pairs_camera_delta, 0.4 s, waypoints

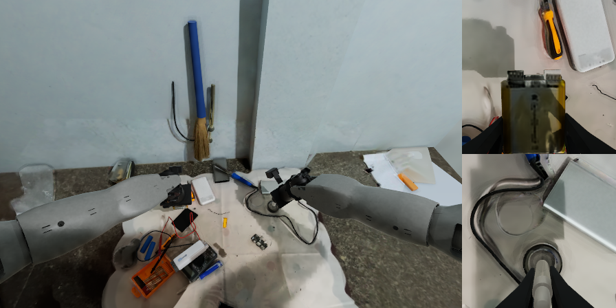R 177 177 907, -24 37 90, 83 -40 39, 14. L -188 171 841, -5 40 92, 99 -8 8, 51. Base. Camera 850, 0 -69 -72

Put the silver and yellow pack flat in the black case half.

R: position x=+0 y=+4 z=+8 rotation rx=+0.5 ry=+0.0 rz=+0.1 grip=-6 | L: position x=+0 y=+0 z=+0 grip=-10 | base forward=+0 left=+0 turn_left=+0.0
